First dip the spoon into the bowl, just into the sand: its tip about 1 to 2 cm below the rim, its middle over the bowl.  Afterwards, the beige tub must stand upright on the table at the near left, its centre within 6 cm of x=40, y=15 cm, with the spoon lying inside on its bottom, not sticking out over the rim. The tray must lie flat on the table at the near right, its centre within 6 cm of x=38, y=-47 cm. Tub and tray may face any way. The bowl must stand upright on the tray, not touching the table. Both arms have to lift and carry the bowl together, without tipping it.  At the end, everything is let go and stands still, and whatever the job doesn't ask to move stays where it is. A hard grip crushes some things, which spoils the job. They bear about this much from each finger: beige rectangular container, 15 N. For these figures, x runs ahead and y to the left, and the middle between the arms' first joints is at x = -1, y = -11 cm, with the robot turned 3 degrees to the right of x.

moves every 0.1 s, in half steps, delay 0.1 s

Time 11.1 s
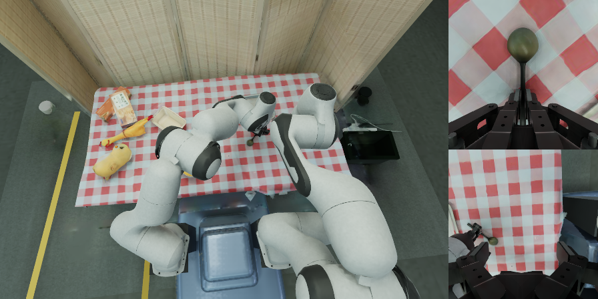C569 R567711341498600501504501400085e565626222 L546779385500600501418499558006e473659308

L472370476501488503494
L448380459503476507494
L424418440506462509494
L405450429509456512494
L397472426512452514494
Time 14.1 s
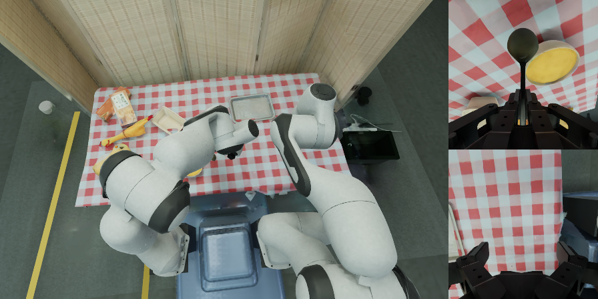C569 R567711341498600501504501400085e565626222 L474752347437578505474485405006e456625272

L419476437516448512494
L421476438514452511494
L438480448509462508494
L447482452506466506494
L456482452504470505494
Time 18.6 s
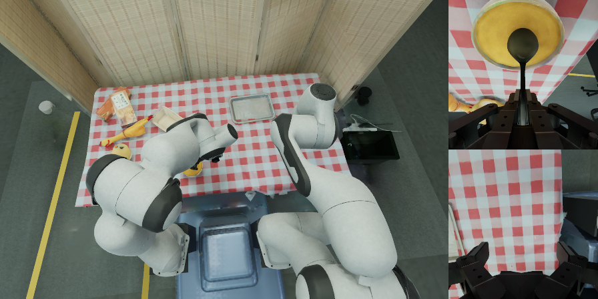C569 R567711341498600501504501400085e565626222 L452758332432571485521499402006e452624272

L499504509
L499500506
L499496506
L500496504
L501496503
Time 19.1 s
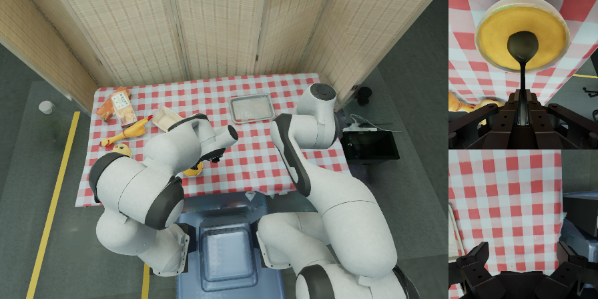C569 R567711341498600501504501400085e565626223 L452758333431571486520500402006e453625273

hold
hold
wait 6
R494514517 L498474499
R488528535 L498452499
R481546554498496499492 L496434507501494498494
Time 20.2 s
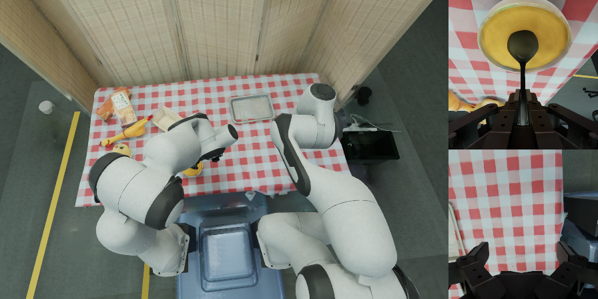C569 R566712343498600502504502400085e565625225 L451757334431571485521501402006e452624272

R476558567498496499492 L494422513505490496494
R474560571496496500494 L495424516506486494494
R472558574496496500494 L491448518507480492494
R471558578497496498494 L490472520508474491494
R471558583497496498494 L491492523508470491494
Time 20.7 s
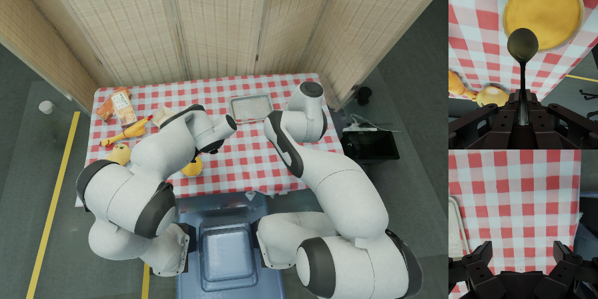C569 R563723354498600502507502400071e565621239 L449746339432572485528506404006e449623269

R477542565 L493500515507474492494
R477544565497498498494 L499508518509472494494
R475546569498498499494 L501512522510470492494
R470552576 L502518527512466491494
R474540562 L504518524510474492494
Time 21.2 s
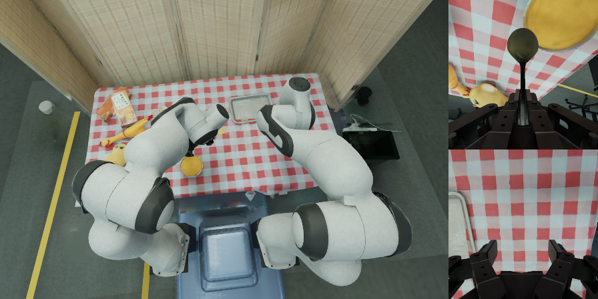C569 R559733366499600502508502400065e564620257 L446745343438576478545511411006e448623270

R474546566496498500494 L504518528511472493494
R474548571496496500494 L504518528511470493494
R470554580 L504520533514468492494
R475544564 L507518527511474493494
R473548568498496499494 L504518528511472493494
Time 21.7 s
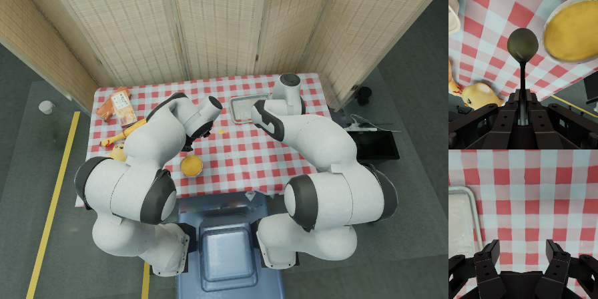C569 R555742377499600500510501401058e562621273 L443747348444578474558516420006e448624274

R474550571498496499494 L506518529512470491494
R470554580 L504518533513468489494
R475544564 L505516526511474490494
R473548568498496499494 L504516528511472493494
R473552572500496500494 L506516529514470492494
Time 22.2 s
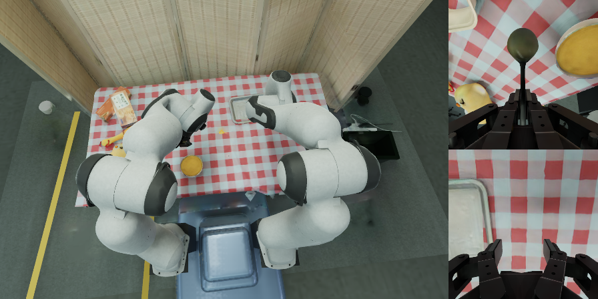C569 R552750386500600500512500401051e560625286 L441748352450582472569519430006e448625277

R470556580 L505518534514468492494
R475544564 L508516526511474493494
R476548567498498499495 L505516531512470491494
R473550572498496499495 L503518537515464490494
R474542566 L504516535515468490494
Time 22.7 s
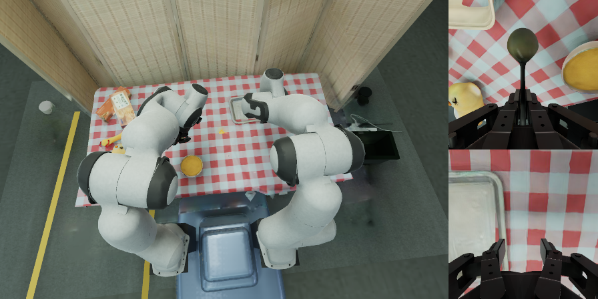C569 R548758397500600500514500401042e558631298 L440749357457585471580521444006e447626279

R476542563 L500518542518462490494
R479538558 L498520546521458489494
R486526543 L497520552522452490494
R489514530 L495520555523448488494
R493504519 L495520558523448488494
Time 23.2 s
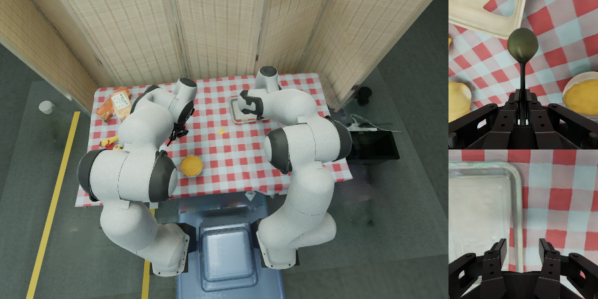C569 R546765405500600500515500401042e556637306 L437751364468591472592523469006e446627283

R494498513 L495520558523448488494
R495496509 L494520560523448488494
R494498506 L494520560523448488494
R495498504 L493520561523448488494
L493520561523448488494
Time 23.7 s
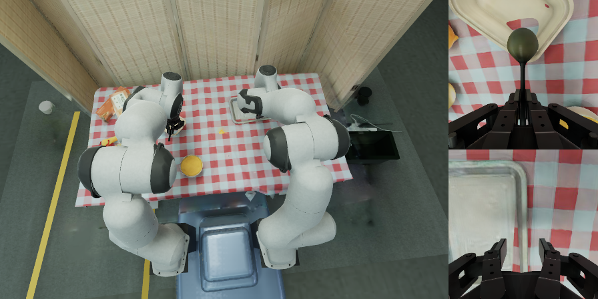C569 R545765406500600501515501401042e556638307 L433754374482596478598519501006e445629287

L494520564522448490494
R504502500 L493520566522446490494
R505500499 L492520568525446489494
R505500499 L490520566522450490494
R505498496 L495516551517462492494
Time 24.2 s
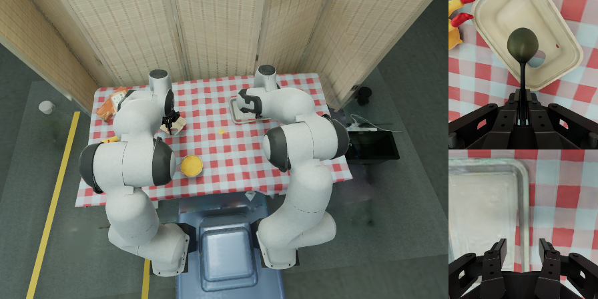C569 R544765407500600501515501401042e556638308 L430756384492599488593511534006e444631290

R504498498 L495514546516466493494
R502498497 L499512544514470492494
L500510542513472494494
L500510538511474493494
L503508530509482496494
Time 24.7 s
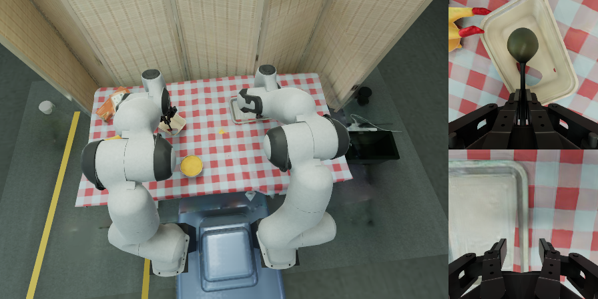C569 R545765406500600500515500401042e556638308 L427758390497600494586505551006e443633293

L504508528508484495494
L504508528508484495494
L503508530510482495494
L500508531510482495494
L501508526508484495494
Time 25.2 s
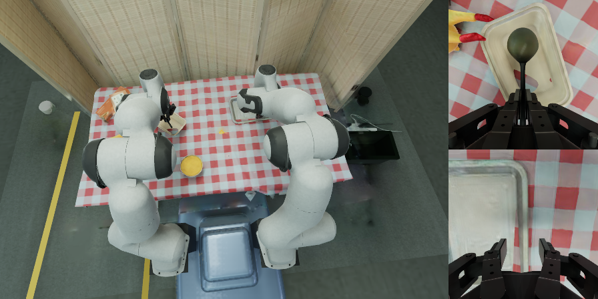C569 R545765406500600500515500401042e556638308 L426759393499600498582502557006e443634295

L504506521505488496494
L506506518504492498494
L507504516504494498494
L508504514504494498494
L509504512504494498494
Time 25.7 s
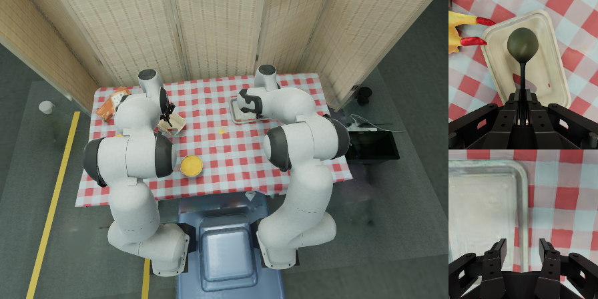C569 R545765406500600500515500401042e556638308 L426759395499600499580501559006e443635295

L508504510
L508504507
L507502504
L505500503
L504498500
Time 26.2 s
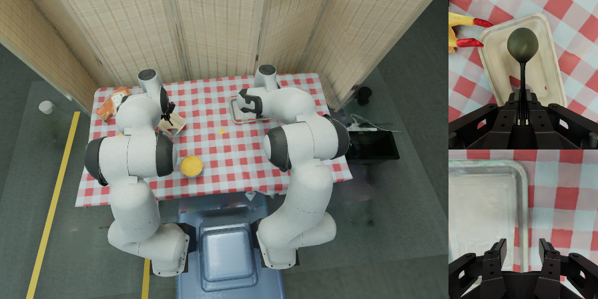C569 R545765406500600500515500401042e556638308 L427760396500600500579500561006e443635296

hold
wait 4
R499528497 L498530496
R499550497500498500500 L498556496
R498554499 L498560496
R498564503 L497568493
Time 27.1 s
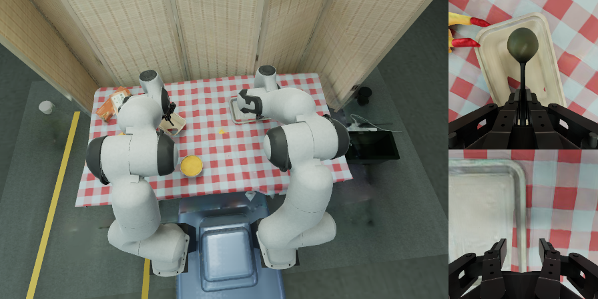C569 R545768405501600498515498401042e556639309 L427765396499600500579500562006e444637299

R495566511 L499564495
R496562514 L498556496
R496556514 L498548496
R497550517506498501500 L497540498501506498494
R497542517506498501500 L497532498501506498494
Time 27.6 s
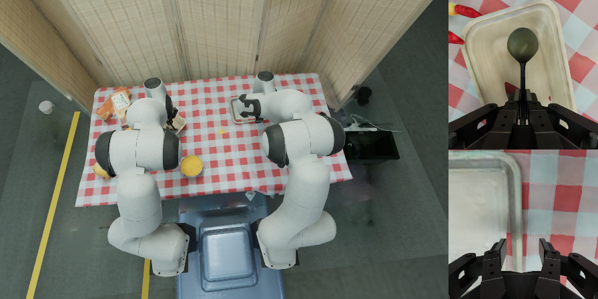C569 R545775404501600497515497401042e555642312 L427774396499600500578501563006e445641303

R497532517506498501500 L497520498500506496494
R497530517506498501500 L498518499500506496494
R496530519506498501500 L497518501500506496494
R496532519506498501500 L497520501
R497534517 L497522501
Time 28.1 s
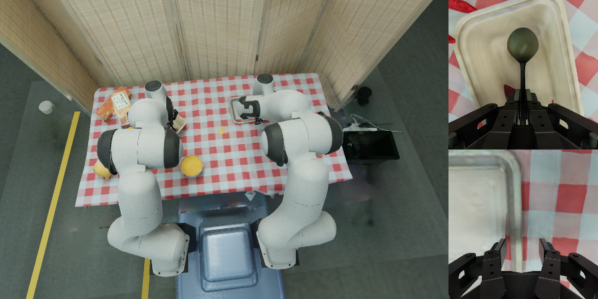C569 R545778404501600498515497401042e555643313 L427777395499600500578501562006e445642305

R497532517 L497520501
R496528519 L498514503
R496522519 L498508503
R498520520 L498504503
R498518520 L498502503
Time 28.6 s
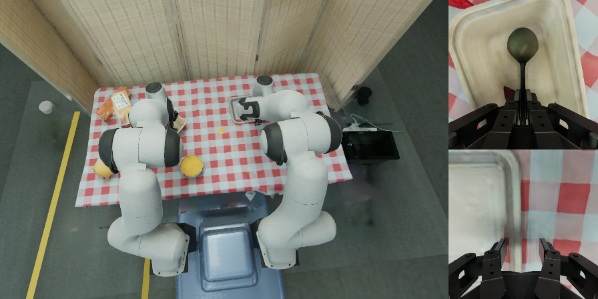C569 R545780404501600497515497401042e555644314 L427779395499600500578501562006e445643306

R498518520 L498504503
R498516515 L498502503
R498512511
R499506509
R500502504
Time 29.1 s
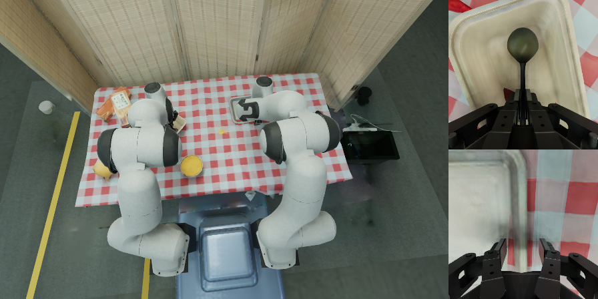C569 R545783406500600500515500401042e555646316 L426779396501600500580500560006e444644306

hold
hold
hold
hold
hold
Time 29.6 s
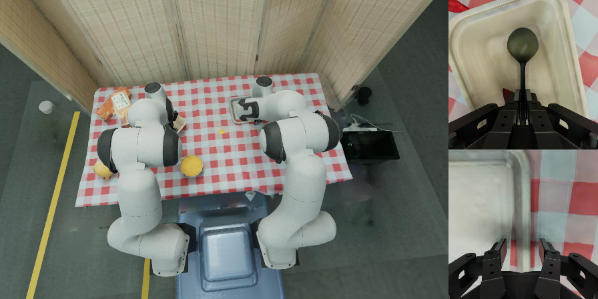C569 R545783406500600500516500401042e555646316 L427780396501600500580499560006e444644306

hold
hold
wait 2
R499498497500500500460 L500500500501498503518
R499498497500500500460 L500500500499498502518
R499498497500500500462 L500500500499498502517
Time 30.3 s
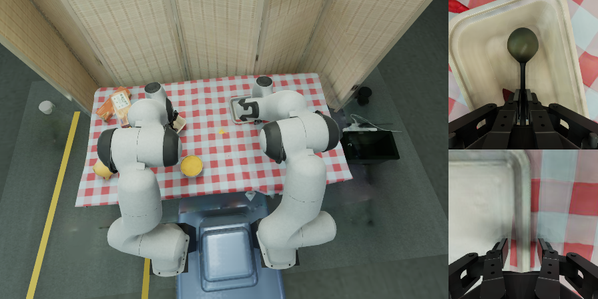C569 R545783406500600500516500401029e555646316 L427779396501600500580499560015e444644306

R501498498500500500471 L501500498499498502509
R501498498500500500481 L501500498
R500500496497500501484 L501500498
R500500496497500501484 L498500499
R500500496497500501484
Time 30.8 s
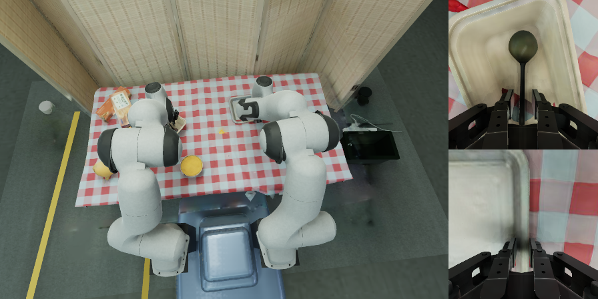C569 R545782407500600501516500401017e555646316 L427780396500600500579500561024e445644306

R500500496 L497500498
R500500496
R500500496
R500500496
R503480490 L498476499
R506460487 L498452499
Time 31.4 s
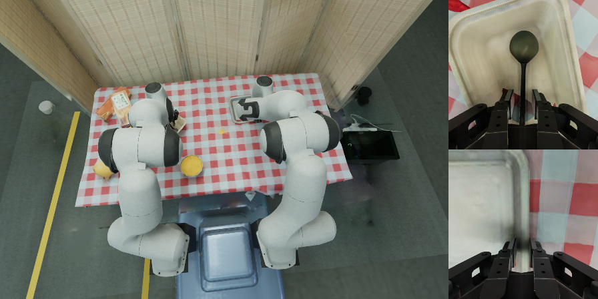C569 R545782406500600500517500401017e555645315 L427779396500600500579500561024e445643305

R514460469 L499424497
R522466452 L501400494
R523478446 L503400490
R531488434 L504406486
R535494427 L503420483
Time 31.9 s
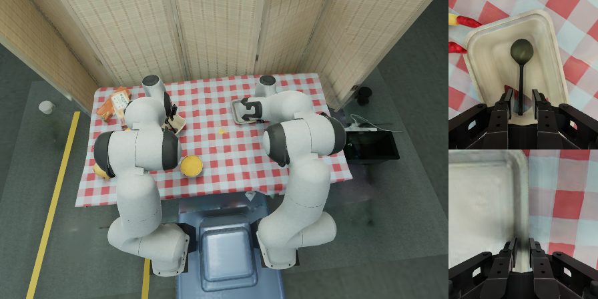C569 R548777401500600498517498401015e557641311 L426767398500600501579500561024e445639301

R539498421 L501446482
R542500415 L501468482
R541500413 L501484482
R541498413 L501492482
R540498414 L501492482
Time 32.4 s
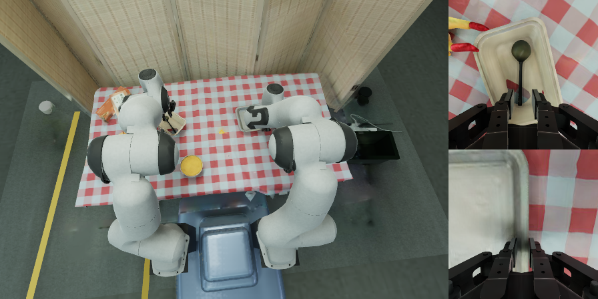C569 R555777387500600498517498402015e560635304 L426761398500600501579500561024e444636298

R542496415 L500492484
R544496417504502500490 L501492487
R544496417504502500490 L502492489
R545496418504502500490 L501494494
R544496419507504500490 L502498497
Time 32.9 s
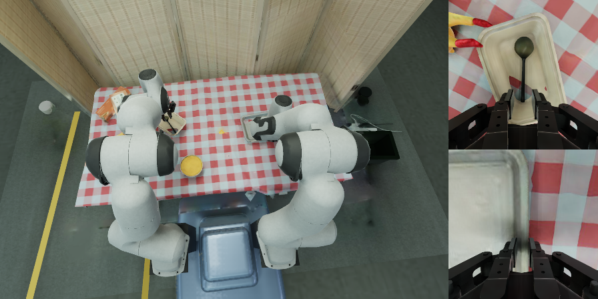C569 R563777373500600497517497402015e562630296 L426760396500600500579500561024e444635296

R546496420507504500490
R546496420507502500490
R546494420 L501504503
R547494423 L500502504
R547492423 L500502504
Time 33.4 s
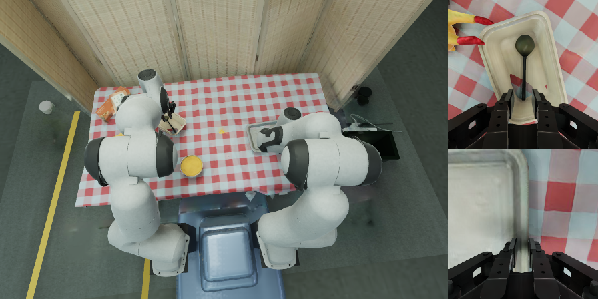C569 R571778357500600498518498402014e565626288 L426760395500600500579500561024e443635296

R547492423 L500502504
R546492425504504500490 L500502504
R545492426504504500490 L500502504
R542494432504504500490 L500502504
R539496435507502500490 L500502504
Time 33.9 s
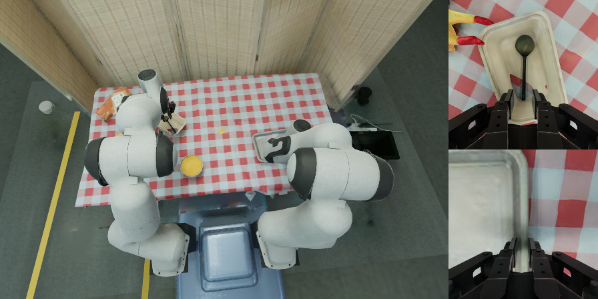C569 R579778343500600497517497402014e566623281 L426760395500600500579500561024e443635296

R532504451507502500490 L500502504
R523510465507502500490 L500502504
R515516483505502499490 L500502504
R510520495 L500502504
R509518501503502499526 L500502504
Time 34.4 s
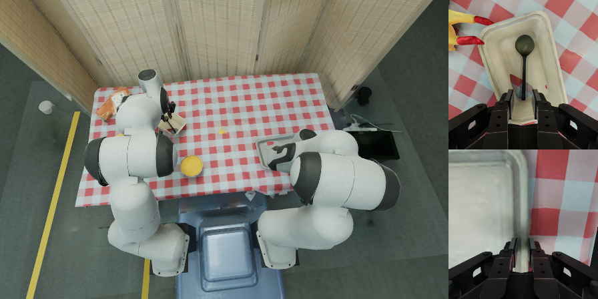C569 R581779338500600499517499401014e567622278 L427760395500600500579500561024e443635296

R509516501503502499526 L500502504
R508516502503502499525 L500502504
R509510508505502499516 L498502503
R511506513505502499507 L498502503
R510504515507502497500
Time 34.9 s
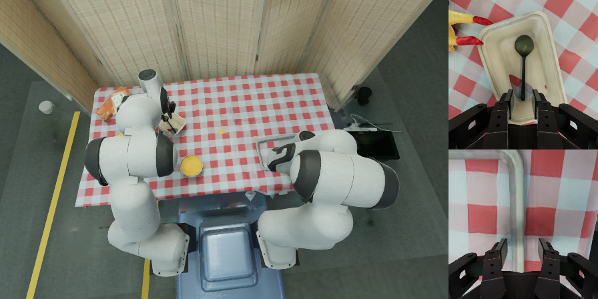C569 R581780336499600498517498402040e567623280 L427760395500600500579500561024e444635296

R509504512505502499500
R506504509
R503502507
R500500504
R498500503
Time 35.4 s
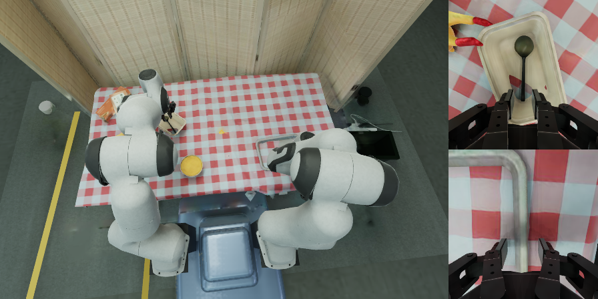C569 R583781337500600500516500401040e568623281 L426760396500600500579500561024e444635296

R498498503
R498472503
R498450503
R497440501
R496430495
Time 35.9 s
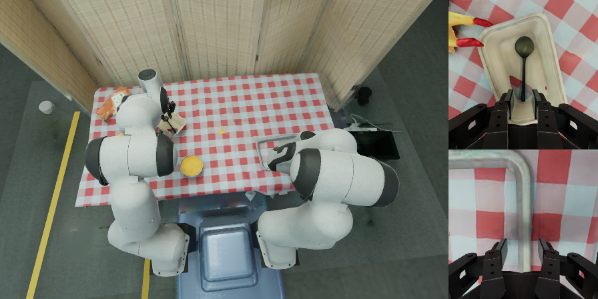C569 R583778339500600501517501401040e567623278 L426760396500600500579500561024e444635296

R496430491
R497436486
R498444485
R500454481
R501460479497504498500
